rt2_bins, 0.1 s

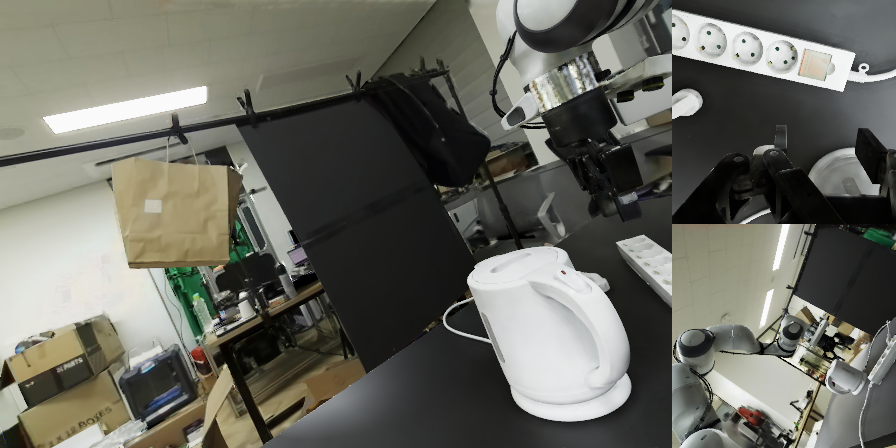R 603 -10 171, 0 1 -100, -76 65 1, 55. Camera 307 507 326, 93 -37 0, -34 -84 -42

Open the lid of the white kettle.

0 136 146 137 128 128 141 97
